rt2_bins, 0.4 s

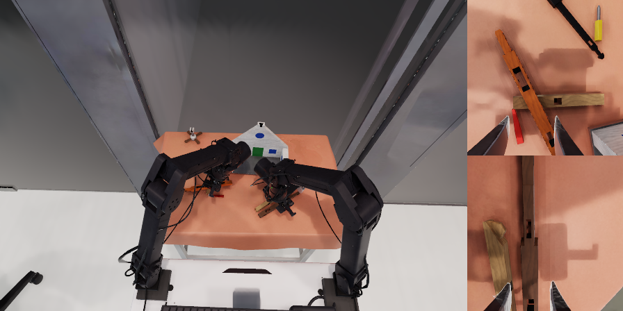R 269 -109 44, 7 -10 -99, -84 -55 0, 30. L 339 131 81, 18 37 -91, 97 -24 9, 38. Camera -172 36 991, 57 2 -82, 3 -100 0

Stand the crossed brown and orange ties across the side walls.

0 128 128 128 128 128 128 164 133 125 120 124 132 166 136
